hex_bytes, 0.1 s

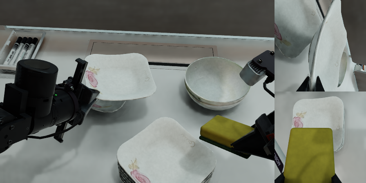R 163 384 258, -58 79 21, 66 30 69, 47. L -90 478 429, 45 52 73, 36 -85 38, 7. Camera 609, 0 74 68, 100 0 0

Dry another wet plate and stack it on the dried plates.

80A7F781380B7E97F3F907AD8457A582975F894FFF
